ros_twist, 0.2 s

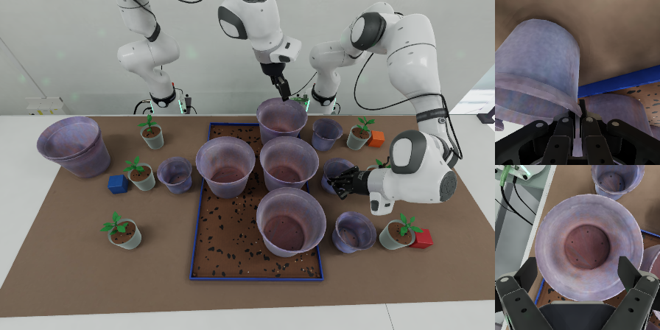R 303 112 264, -16 32 -93, 95 29 -6, 88. L 569 284 86, -51 -43 -75, 75 -65 -14, 6. Camera 1003 -44 802, -58 4 -81, 4 100 2

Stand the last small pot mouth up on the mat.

right_twist: {linear: {x: 0.000, y: 0.000, z: 0.000}, angular: {x: 0.00, y: 0.00, z: 0.00}}
right_gripper: {position: 0.088}
left_twist: {linear: {x: 0.015, y: 0.017, z: 0.036}, angular: {x: 0.00, y: 0.04, z: 0.00}}
left_gripper: {position: 0.047}
